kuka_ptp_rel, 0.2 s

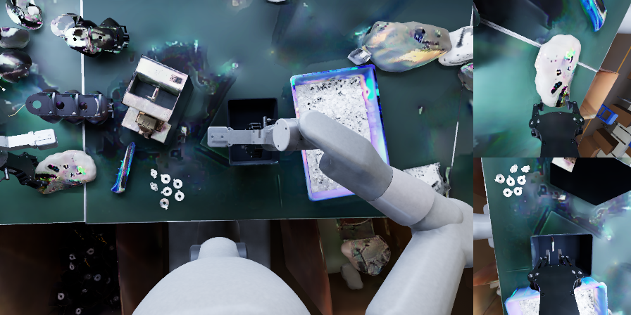R joints 50 44 -69 -110 2 54 65, 335 -65 111, -2 30 -95, 100 6 0, 22. L joints 84 118 -25 -65 -44 3 -62, 237 514 27, -33 -17 -93, -84 -39 37, 54. Camera 301 6 877, -1 -6 -100, 1 -100 6

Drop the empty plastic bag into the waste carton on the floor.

R: GRIP(23.6)
L: PTP_REL {A1 0.14, A2 0.11, A3 -0.09, A4 0.20, A5 -0.07, A6 -0.05, A7 -0.13}
L: GRIP(13.0)
